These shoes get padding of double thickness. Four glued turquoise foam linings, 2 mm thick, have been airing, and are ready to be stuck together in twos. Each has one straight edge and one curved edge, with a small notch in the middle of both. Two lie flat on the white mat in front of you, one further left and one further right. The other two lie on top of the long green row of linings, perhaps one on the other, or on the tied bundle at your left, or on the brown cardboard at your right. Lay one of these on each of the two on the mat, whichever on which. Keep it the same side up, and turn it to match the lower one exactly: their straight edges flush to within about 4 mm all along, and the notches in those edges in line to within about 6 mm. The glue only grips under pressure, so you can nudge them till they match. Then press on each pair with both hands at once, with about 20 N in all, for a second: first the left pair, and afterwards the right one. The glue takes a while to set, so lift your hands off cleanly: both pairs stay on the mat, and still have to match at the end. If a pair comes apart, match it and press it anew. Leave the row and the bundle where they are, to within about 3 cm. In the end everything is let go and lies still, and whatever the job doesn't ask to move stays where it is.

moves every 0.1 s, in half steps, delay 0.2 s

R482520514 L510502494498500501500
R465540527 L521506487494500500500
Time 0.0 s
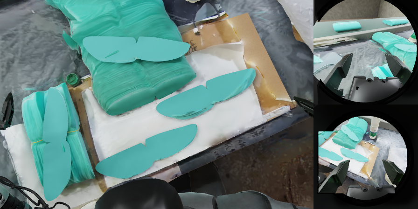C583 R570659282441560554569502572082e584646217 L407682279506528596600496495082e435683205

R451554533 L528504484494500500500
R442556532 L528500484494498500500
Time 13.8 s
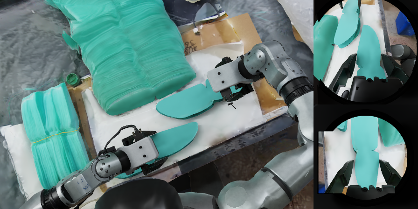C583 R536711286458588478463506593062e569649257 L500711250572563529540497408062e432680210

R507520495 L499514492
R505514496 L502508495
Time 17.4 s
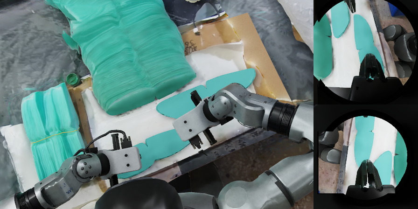C583 R512707258452583470448501586000e571645255 L487708243564577510516499401000e424664210

R478512478501494504500 L491506499500506504500
R485506495505496502500 L494506502
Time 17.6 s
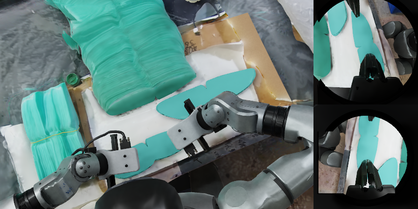C583 R509710253452582468447502585000e570649256 L485709242562578507513499401000e424663210

R494508496 L497510503
R496510495 L497512503
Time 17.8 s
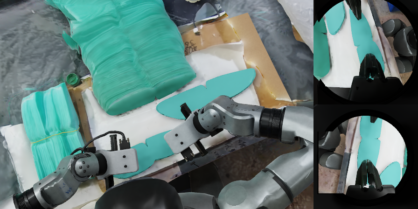C583 R509710253452582469446501584000e570650256 L485710242562578507512499401000e424663210

R500512494 L499512503
R500512496 L499510503
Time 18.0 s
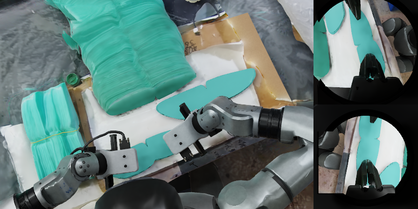C583 R508711253452582469446500584000e570651256 L484711242562579507512499401000e424663210

R499510496 L501510502
R500510496 L496510501499498503500
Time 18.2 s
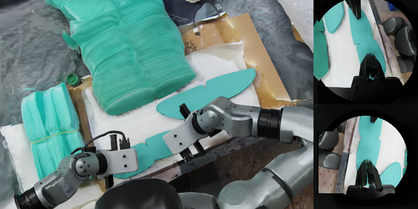C583 R509712254452582470446500584000e570651256 L484712242562579507512499401000e424664210

R505510496499500498500 L494512500
R507510495499500496500 L491512499498496505500
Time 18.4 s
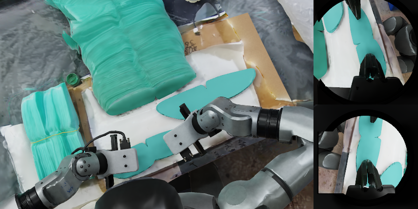C583 R509713254452582470446500584000e569652256 L484713242561579506512499401000e424664210

R509512494498502494500 L488512498498496505500
R511514496497502493500 L488514498496496506500
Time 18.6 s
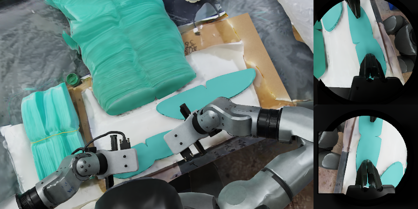C583 R509713254452582470446500584000e569652256 L484713242561579506512498401000e424664210

R514516497497502493500 L486516497494496507500
R513516495497502493500 L486516497494496507500
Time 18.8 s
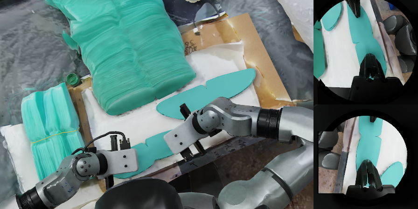C583 R509713254452582470446500584000e569652256 L484713242561579507512499401000e424664210

R513516495497502493500 L486514497496496506500
R511516496499502492500 L488512496496496506500
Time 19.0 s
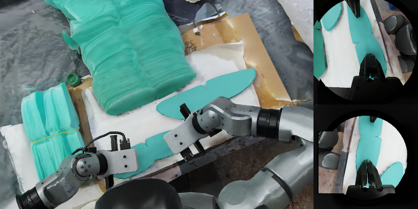C583 R509713254452582469446500584000e569652256 L484714242561579506512499401000e424664209

R511514496499502492500 L488512498496496506500
R511514496499502492500 L488512498494496507500
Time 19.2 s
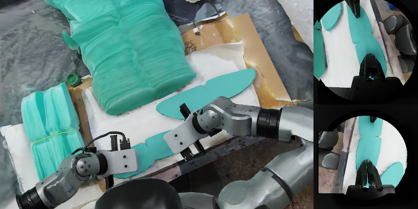C583 R509713254452582469446500584000e569652256 L484714242561579506512499401000e424664209

R511514496498504494500 L486512497494496507500
R511514496498504494500 L488512496496494506500
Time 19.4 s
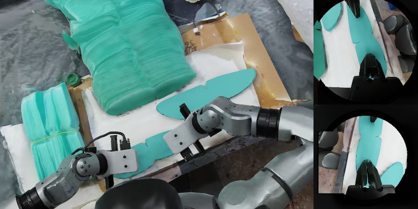C583 R509713254452582469446500584000e569652256 L484714242561579506512499401000e424664210

R511514496498504494500 L488512496496494506500
R511514496497502493500 L488512496496494506500
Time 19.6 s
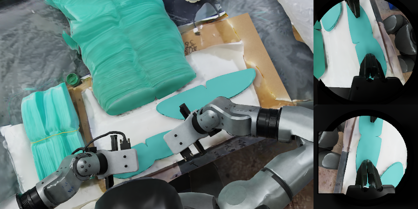C583 R509713254452582469446500584000e569652256 L484714242561579506512499401000e424664210

R511514496497502493500 L486514497494494507500
R513514495497502493500 L486514497494494507500
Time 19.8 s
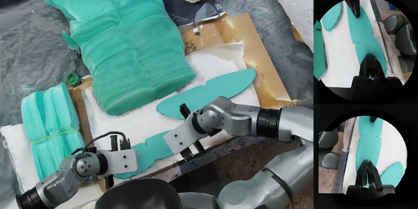C583 R509713254452582469446500584000e569652256 L484714242561579507512499401000e424664210

R511514496498504494500 L486514497494496507500
R511514496498504494500 L488512496494496507500
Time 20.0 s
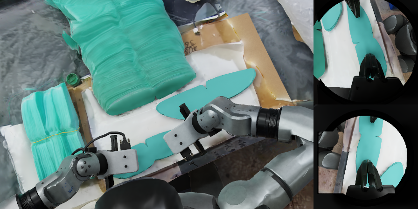C583 R509713254452582469445500584000e569652256 L484714242561579507512499401000e424664210

R511514496500504494500 L488512496494496507500
R511514496499504492500 L488512498496496506500
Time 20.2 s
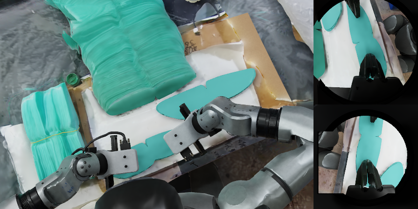C583 R509713254452582469446500584000e569652256 L484714242561579506512499401000e424664210

R513514495499504492500 L486512497496494506500
R512516497497504493500 L488512496496494506500
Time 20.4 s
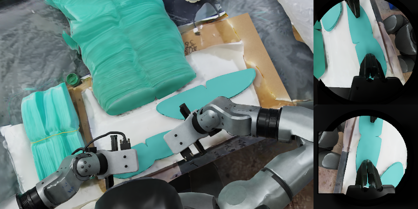C583 R509713254452582469446500584000e569652256 L484714242561579506512499401000e424664210

R511514496498504494500 L488512496496494506500
R511514496498502494500 L486514497494496507500
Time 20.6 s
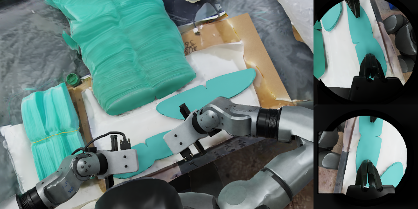C583 R509713254452582469446500584000e569652256 L484714242561579507512499401000e424664210

R511514496498504494500 L486514497493496505500
R499502492498498501500 L501500502499500498500
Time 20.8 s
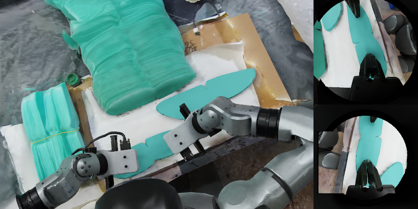C583 R509713254452582469446500584000e569652256 L484714242561579507512499401000e424664209

R485490489499494509500 L514484509505502491500
R473480487499494509500 L525474509506502493500
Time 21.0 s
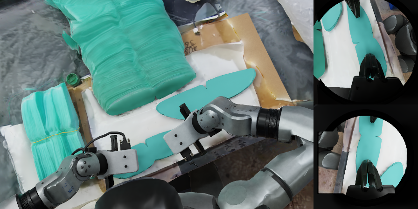C583 R509713254452582469446500584000e569652256 L484713242561579506512499401000e424664210

R465472488499496507500 L532466515506502493500
R493466509500504504500 L537466528501492497500
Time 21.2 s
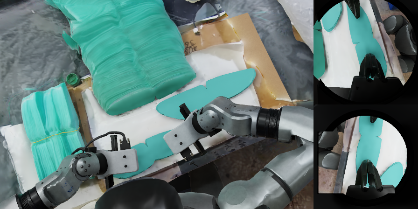C583 R508713254451582469445499584000e569652256 L485713243562578507512500401000e425665210

R528470532498512501500 L539472543499480503500
R545472542498516501500 L536476546495476504500
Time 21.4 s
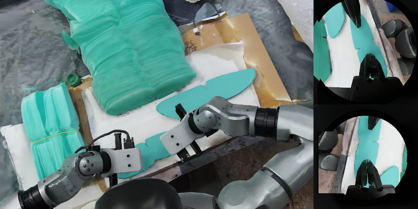C583 R506710254450581470445498584000e569651256 L489709245564577509512502401000e426667214

R543476548499514503500 L532484548494474507500
R546480550499514503500 L531488556494470507500
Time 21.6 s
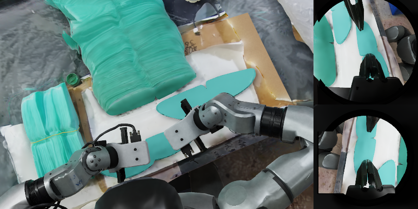C583 R511708258449582473450498587000e571648254 L494707249563577512517501402000e429669220

R546482550499514503500 L532490558494472507500
R549486552499514503500 L531494561495472509500e558508563
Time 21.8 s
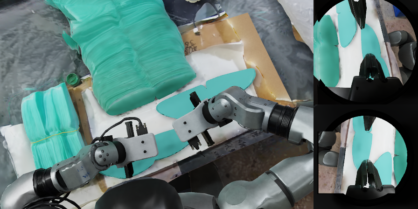C583 R515707263448582475454499589000e573645252 L498706253561577516525500403000e434673226

R552488555499516503500 L532498563495472509500e557498557
R552492555500516500500 L536500557494474507500
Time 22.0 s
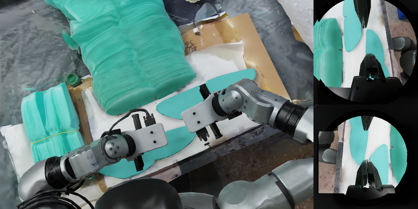C583 R519706267447581476458499591000e574644251 L501705258558579520533500405000e440674232

R554494558500516500500 L535506550493474505500
R556498559500518500500 L532506554496472506500
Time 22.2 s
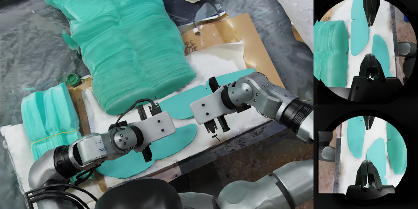C583 R525706273446582479464499593000e574643250 L506705264555580524541499409000e447675237

R554502558500518500500 L530504555498472505500e542486530
R549512553501518502500 L528512547498476505500e530480527
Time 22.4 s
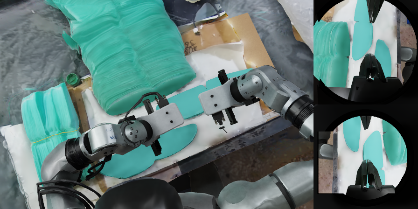C583 R530706278446582482469500595000e574644250 L509706269551581528548499412000e452675240

R543522548501516502500 L524522538497480503500
R539524543501514502500e496540506 L525526529498486501500
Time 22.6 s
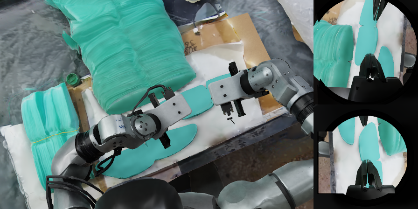C583 R533707281445582484472500596000e574646251 L510707272548582531554500416000e454675241

R529516534500512500500e495534504 L519516525500490500500
R519510525504506499500 L509510518503494501500
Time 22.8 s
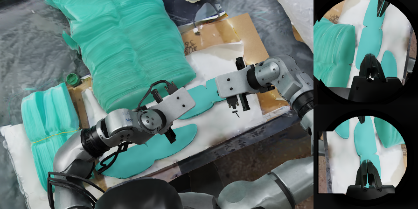C583 R537711285444582486477501597000e573650252 L512710274546583531558499419000e456674242

R507504517 L506506510
R502508506 L505504507
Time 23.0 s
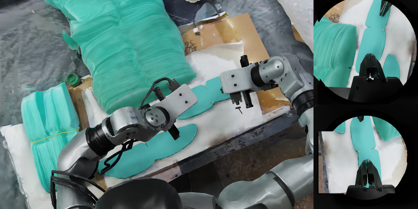C583 R539712287444582488479500598000e573651252 L513712276545583533560499420000e457675243

R501510502 L505506502
R501508502 L503504503
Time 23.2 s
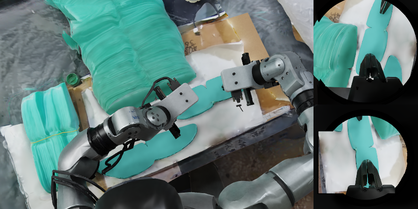C583 R539713287445582488479500598000e573652252 L513712276545583533560500420000e457675242

R499508503 L503504503e495494504
R502508499500502500500 L501506502500500500500
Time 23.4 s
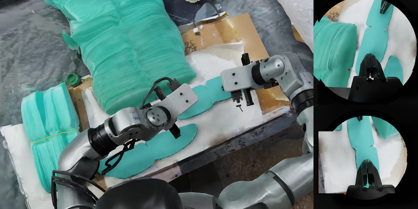C583 R539713287445582488479500598000e572653252 L513713276545583533560499420000e457675242

R505510496497502499500 L497506499499500503500
R507510495 L495510493
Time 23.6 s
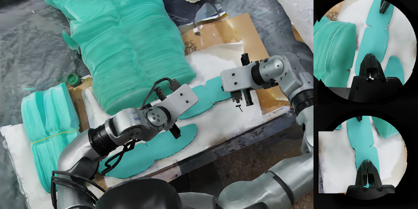C583 R539714287444582488479500598000e572653252 L513714276545583534560500420000e457675242

R508514493494502496500 L494512490494502507500
R509516490493502494500 L491516488494504507500
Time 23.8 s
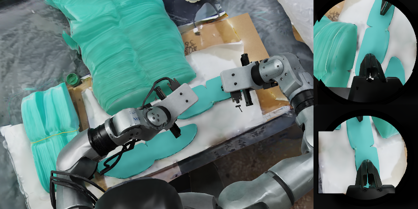C583 R539714287444582488478499598000e572653252 L513714276545583534561500420000e457675242

R511518489493504494500 L488520487492502507500
R512520487493504494500 L488520487492502507500
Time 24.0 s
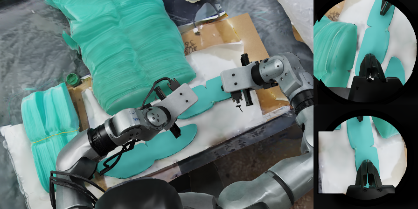C583 R539714287444582488478499598000e572653252 L513714276545582534561500420000e456675242

R512520487493504494500 L488520486493502509500
R512520487493504494500 L488518487493502509500
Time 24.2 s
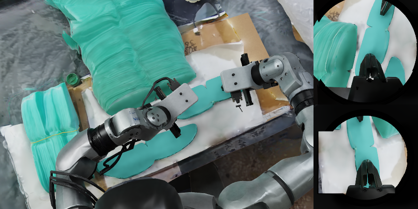C583 R539714287444582488478499598000e572653252 L513714276545582534561499420000e456674242

R512520487493504494500 L488518487493502509500
R510518487493504494500 L490518485492504507500
R511518489493504494500 L490518485492502507500
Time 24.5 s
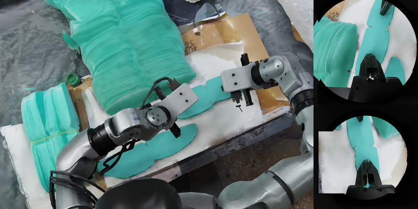C583 R539714287444582488478499598000e572653252 L513714276545583534560500420000e457674242

R511518489493504494500 L490518487494502507500
R510518487493504494500 L488518487494502507500
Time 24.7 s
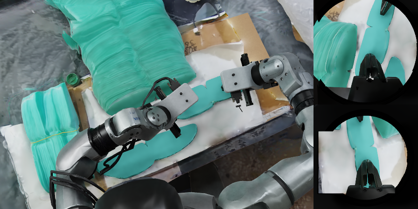C583 R539714287444582488478499598000e572653252 L513714276545583534560499420000e456674242

R511518489493504494500 L490518487492502507500
R511518489493504494500 L490518487492502507500
R511518489493504494500 L488518487493502509500
R510518487493504494500 L488518487494502507500
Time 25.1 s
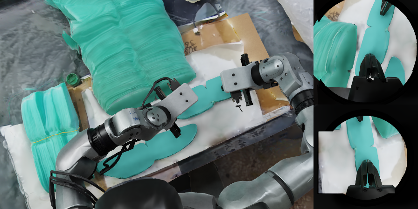C583 R539714287444582488478499598000e572653252 L513714276545583534560500420000e456674242

R510518487493504494500 L488518487494502507500
R511518489493504494500 L490518487494502507500
R511518489493504494500 L490518485493502509500
R511518489493502494500 L490518485492502507500
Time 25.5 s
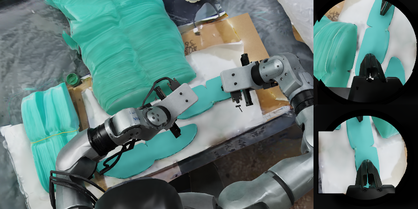C583 R539714287444582488478499598000e572653252 L513714276545582534560499420000e456674242

R510518487493502494500 L490518485492504507500
R511518489493502494500 L490518485492504507500
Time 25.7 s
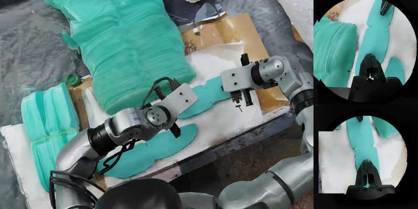C583 R539714287444582488478499598000e572653252 L513714276545583534560500420000e457674242

R511518489493504494500 L488518487492502507500
R511518489493504494500 L488518487492502507500
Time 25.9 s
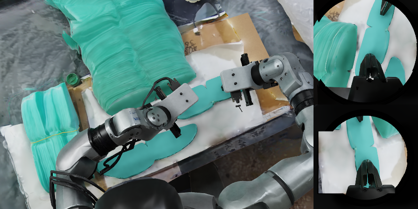C583 R539714287444582488478500598000e572653252 L513714276545583534560500420000e457674242

R502504499498502501500 L500502496498502501500
R493490509504500505500 L513484506504502494500
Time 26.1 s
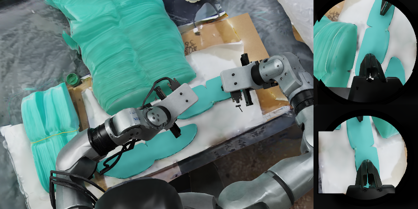C583 R539714287444582488478500598000e572654252 L513714277545583534560500420000e457674242

R487480516504500505500 L522472511504502494500
R481470523 L526466516
R483464517503502503540 L499458498503508497540
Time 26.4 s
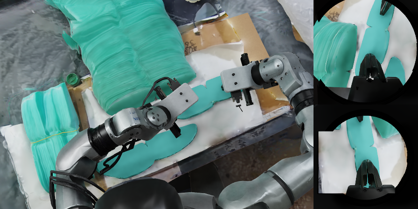C583 R538713288444582489478498598000e572653253 L514713277546582534560500420000e458674243

R491468504501502502540 L466460475501516497540
R498470494501500502540 L451462459501522497540
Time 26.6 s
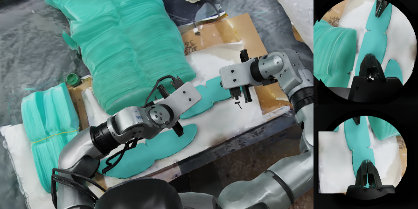C583 R537711290444582490479497598010e572652253 L515711277546582534559499419010e456673243

R498470494501500502540 L458462450500526496540
R499468496501500502538 L455462447500528496538
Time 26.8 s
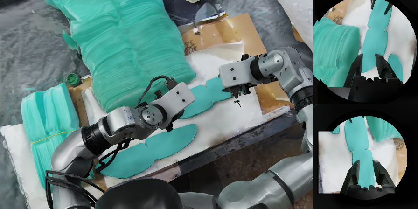C583 R537708289444582490479497598050e573650252 L508708274548582531554500416051e450671242

R498470494499500503524 L455464451501526497523
R498470494499500503508 L455462451501528497508
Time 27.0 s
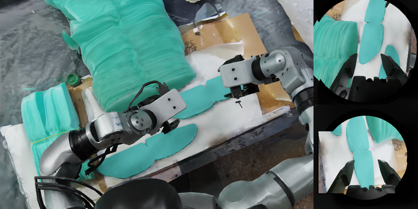C583 R538706289444582490478497598077e573649252 L502706269550582527548499412077e444669239

R499468496 L455462453503526497500e438456464
R499470496 L454464460506524498500e441454461
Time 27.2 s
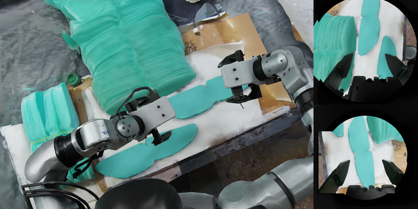C583 R538704288444582489478498598081e574647251 L498704264552583522542498409081e439666236

R497476499 L478472472505518496500
R496480500 L484478476503516497500
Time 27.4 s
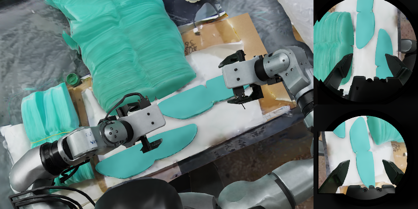C583 R538702288444582489478498598081e574646251 L494702262553582520538499407081e435664234

R496480501 L482480481501514497500
R498480501 L477480486504512499500
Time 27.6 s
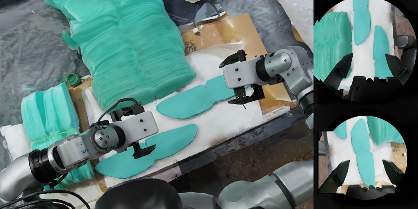C583 R538701287443582489478498598081e574645250 L491700258555582517532498405081e431661230

R498482501 L485480489504510499500
R498484501 L488482492506508498500
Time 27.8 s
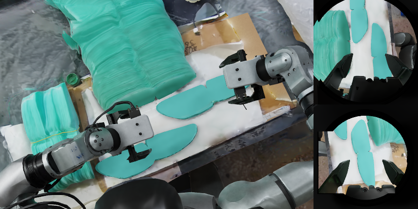C583 R538700287443582489478498598081e574644250 L489699257555582515529497404081e429660228

R498486501 L490486496504506499500
R498488501 L490486497504506499500
